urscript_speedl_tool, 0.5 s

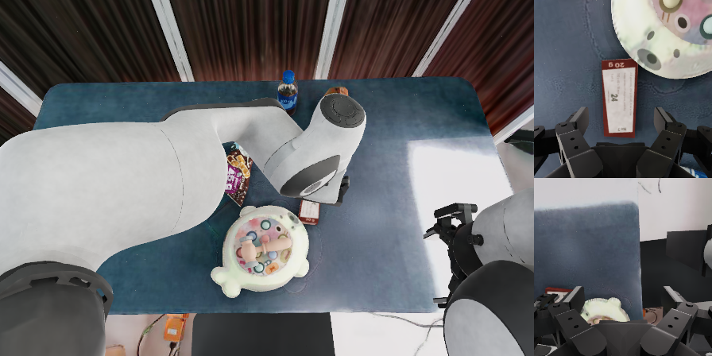R 246 457 61, -1 100 0, -7 0 -100, 85. L 107 684 275, 0 100 0, -98 -1 20, 72. Camera 767, -1 91 42, 100 1 0

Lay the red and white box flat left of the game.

speedl(in_tool([0.000, 0.000, 0.000, 0.00, 0.00, 0.00]), a=5) # right
rq_move(0) # right
speedl(in_tool([-0.002, -0.009, 0.080, 0.02, 0.02, 0.02]), a=5) # left
rq_move(39) # left
